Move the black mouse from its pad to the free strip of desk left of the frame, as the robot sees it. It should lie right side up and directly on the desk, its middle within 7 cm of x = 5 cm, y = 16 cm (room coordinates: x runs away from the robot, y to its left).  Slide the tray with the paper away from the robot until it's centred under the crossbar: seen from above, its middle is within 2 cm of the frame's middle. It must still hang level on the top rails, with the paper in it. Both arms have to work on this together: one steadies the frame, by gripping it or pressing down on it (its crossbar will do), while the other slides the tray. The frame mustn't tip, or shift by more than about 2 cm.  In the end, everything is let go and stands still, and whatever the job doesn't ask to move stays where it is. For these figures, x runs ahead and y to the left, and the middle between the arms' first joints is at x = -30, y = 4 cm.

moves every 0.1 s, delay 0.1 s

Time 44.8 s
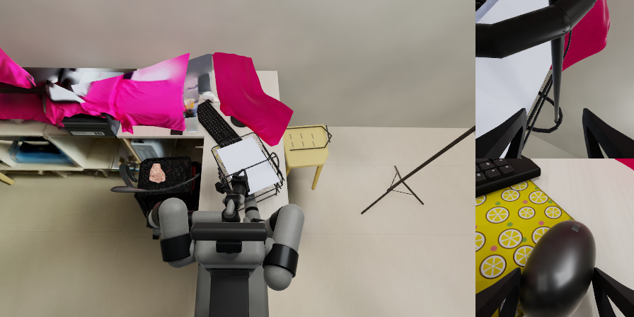C560 R518826431506551586600491499062e523758316 L509755379523533592484409537049e424740322

R498502499500499501460
R499497497500498501490
R499492496501496500490
R499489493502495500490
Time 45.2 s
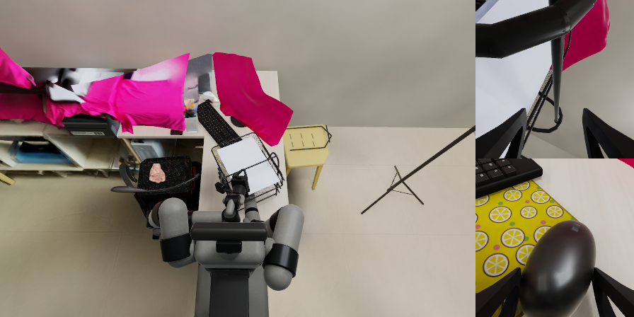C560 R517825430504551586600492500062e523759314 L509755379523533592484409537049e424740322

R500494494501497500490e502506487 Le500500500
R501495492500497500490e502506485
R499495495
R500495499
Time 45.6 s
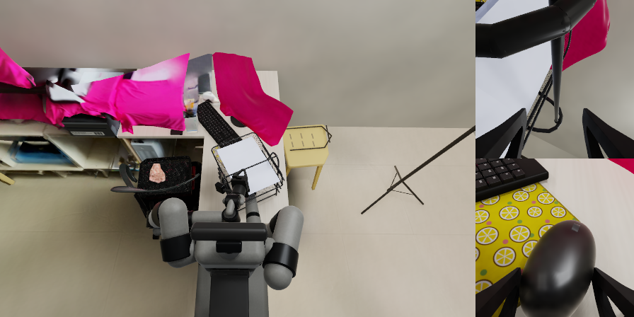C560 R517823428500551586600493504062e523762309 L509755379523533592484409537049e424740322

hold
R499497502
R499498502
R499498502
R499498501
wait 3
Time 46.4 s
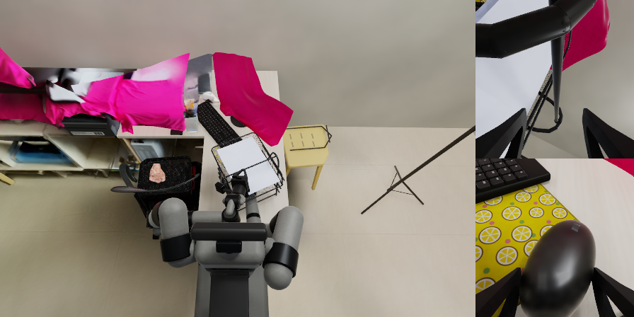C560 R517822427499550586600492505062e524762308 L509755379523533592484409537049e424740322

hold
R493499505502492498490
R485499509503485497490
R480496505504481496490
R477493499504481496490
R476494487503481496490
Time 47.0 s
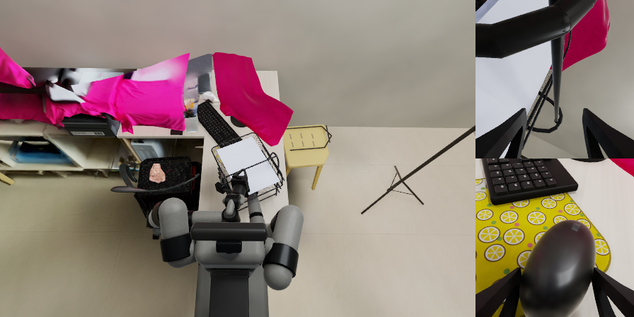C560 R510821429483548586596488526061e528762308 L509755379523533592484409537049e424740322

R477493480503482495490
R481495471502484496490
R486501464500487497490
R492504465499490497490
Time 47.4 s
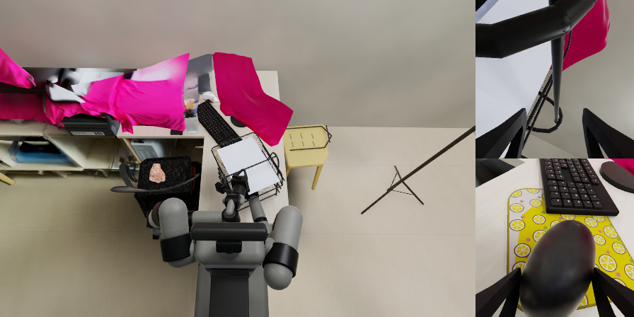C560 R500816421464545582586481548061e535764302 L509755379523533592484409537049e424740322

R496503465499491497490
R499502463500491497490
R503502462500491497490
R501505473499494498490
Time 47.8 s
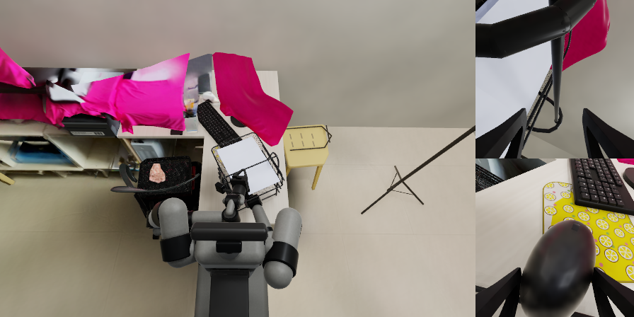C560 R498816410456545577579478558061e542765292 L509755379523533592484409537049e424740322

R504504474499495498490
R507501469499495499490
R510502464499494499490
R507507473498496499490
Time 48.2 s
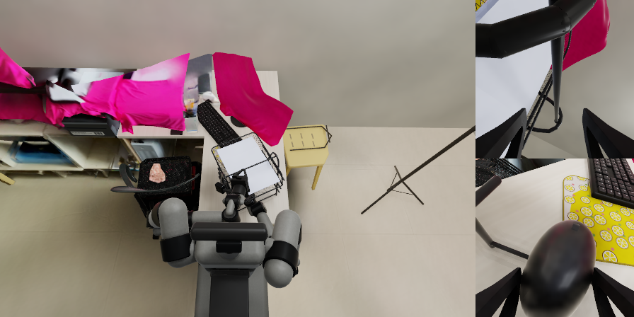C560 R499816396450548572571476566061e549764282 L509755379523533592484409537049e424740322

R511505475499498499490
R514499473500498499490
R516499467500497499490
R510505474498498499490
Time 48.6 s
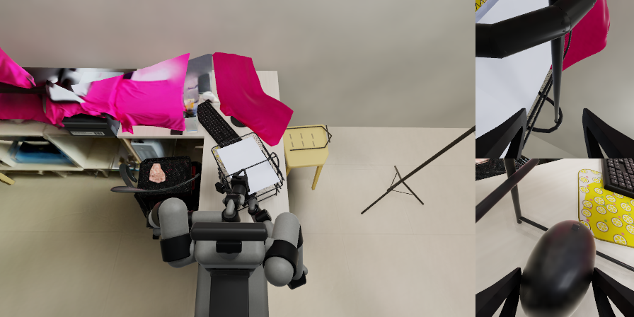C560 R502816385447549569568476569061e555762273 L509755379523533592484409537049e424740322

R509504475498499500490
R512499472499499501490
R515498467
R508504474
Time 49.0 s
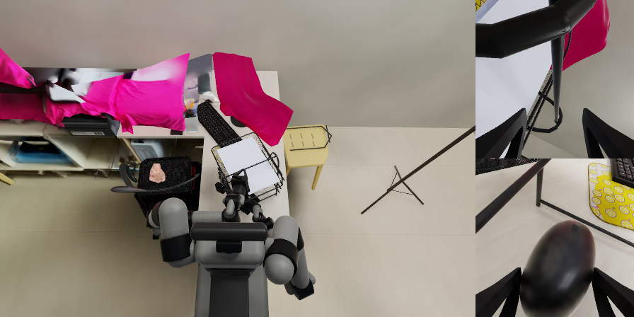C560 R506816374445550567566477572061e561759265 L509755379523533592484409537049e424740322

R505502475499500500490e519487490
R508499473e525483491
R508499468500500500490
R504505462497501501490
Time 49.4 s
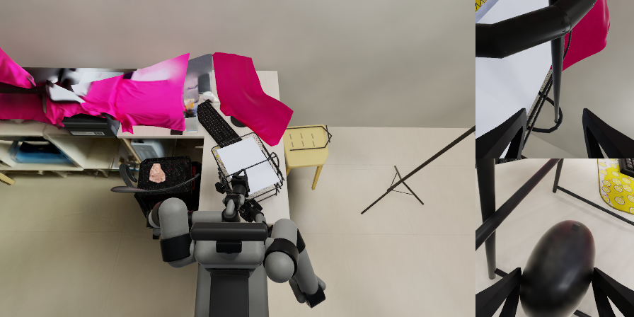C560 R508817365444551566565477572061e567754260 L509755379523533592484409537049e424740322

R505507463497502501490e520482491
R504505466498502501490e524481498
R499508466497501501490
R494508466496501502490
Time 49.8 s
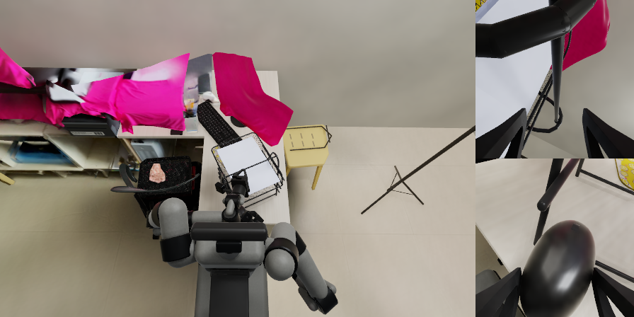C560 R509819348444553564566481573061e575747255 L509755379523533592484409537049e424740322

R492508471496502503490e511491504
R487504479497502504490e510495510
R484503485497501503490
R477503494498501504490
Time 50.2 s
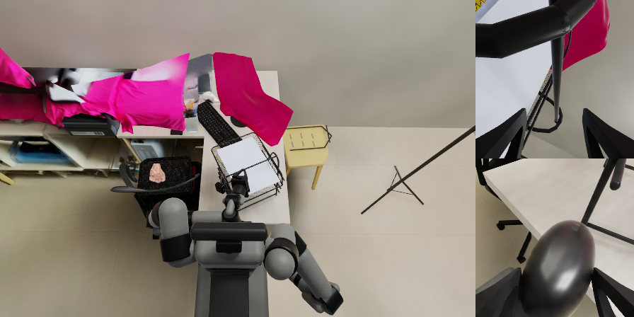C560 R502821336441553561567490574061e577744255 L509755379523533592484409537049e424740322

R467503499498500505490e488513511
R478503504499500503490e495510517
R483500516501499501490
R479503521501497501490
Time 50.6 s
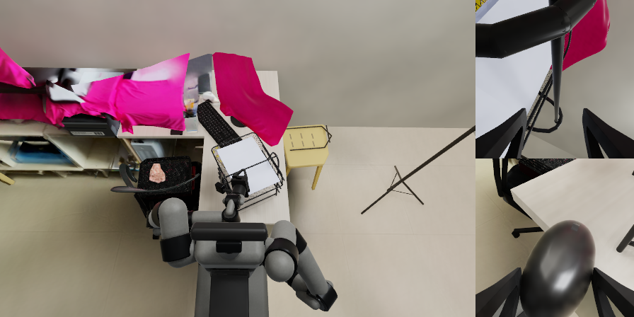C560 R491822334437552558566497575061e573748258 L509755379523533592484409537049e424740322

R466501518500495504490
R478501512500497503490e491511517
R481501515500496501490e493510520
R477502518500493500490
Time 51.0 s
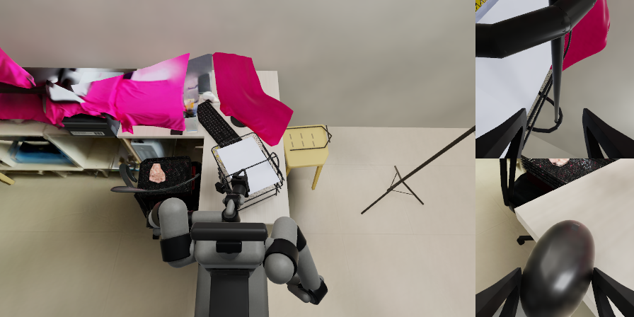C560 R480822339431549554561499579061e568753263 L509755379523533592484409537049e424740322

R469500522500492501490
R478497516501496501490
R482499518501496500490
R478501521500494498490
